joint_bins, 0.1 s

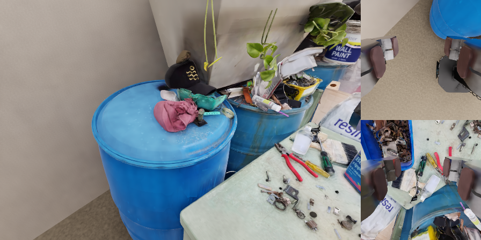R joints 47 65 115 40 144 -100 1, 490 -609 260, 2 -1 -100, 15 99 -1, 95. L joints -80 22 18 -103 55 -124 136, 267 511 272, 29 -2 -96, 0 -100 2, 102. Torso joints 24. Base. Camera 56 -1 578, 83 0 -56, 0 -100 0

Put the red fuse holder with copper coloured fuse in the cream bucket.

129 128 128 130 128 128 129 255 128 128 128 128 128 128 128 255 128 128 128 128
